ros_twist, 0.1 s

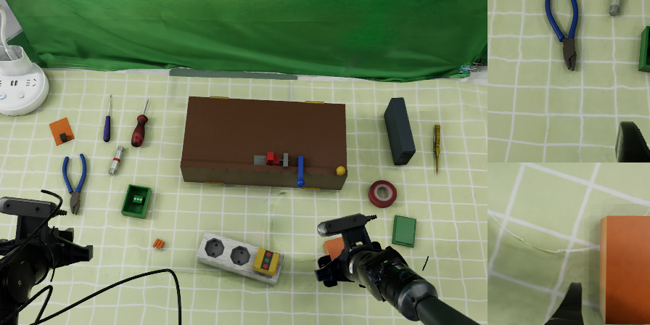R 275 -164 30, 29 11 -95, 35 -94 0, 68. L 248 330 177, 57 -1 -82, 0 -100 1, 24. Camera 11 9 1027, 42 3 -91, 7 -100 0

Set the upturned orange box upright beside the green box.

right_twist: {linear: {x: 0.006, y: 0.002, z: -0.022}, angular: {x: 0.00, y: 0.00, z: 0.00}}
right_gripper: {position: 0.068}
left_twist: {linear: {x: 0.000, y: 0.000, z: 0.000}, angular: {x: 0.00, y: 0.00, z: 0.00}}
left_gripper: {position: 0.023}
